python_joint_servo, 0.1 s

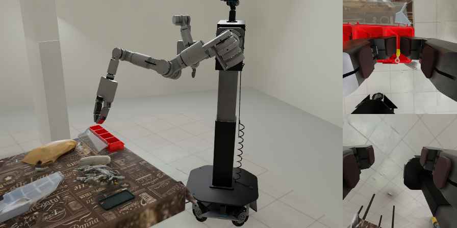R joints 154 -107 -62 -99 120 -143 -143, 353 -441 203, 0 2 -100, -100 3 0, 101. L joints -147 -97 124 -43 -6 89 -75, 770 419 89, 24 24 -94, 72 -70 0, 16. Torso joints 338. Base. Head 53 44. Camera -65 2254 864, 19 -92 -34, -98 -20 0
right.servo_j([2.689, -1.862, -1.081, -1.730, 2.099, -2.496, -2.495])
right.gripper.move(0.101)
left.servo_j([-2.561, -1.688, 2.168, -0.753, -0.100, 1.560, -1.305])
left.gripper.move(0.016)
torso.move(0.338)
base.move(0.000, 0.000, 0.000)
head.move(0.931, 0.766)

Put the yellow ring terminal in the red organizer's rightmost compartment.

left.servo_j([-2.561, -1.688, 2.168, -0.746, -0.100, 1.550, -1.305])
base.move(0.000, 0.000, 0.001)
